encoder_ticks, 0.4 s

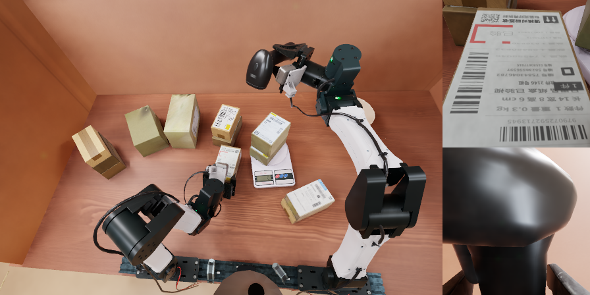R joints 6 112 97 22 -52 -68, 532 -65 392, 54 84 7, 20 -21 96, 55. L joints -36 99 17 53 -20 -12, 323 89 47, 86 -21 -46, -22 -97 2, 72. Camera -3 3 822, 49 12 -86, 7 -99 -9
2119,3327,3149,2300,1460,1274,55,1634,3171,2240,2647,1826,1910,72

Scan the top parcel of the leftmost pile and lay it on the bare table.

2119,3327,3149,2301,1460,1275,15,1625,3183,2224,2652,1799,1902,61
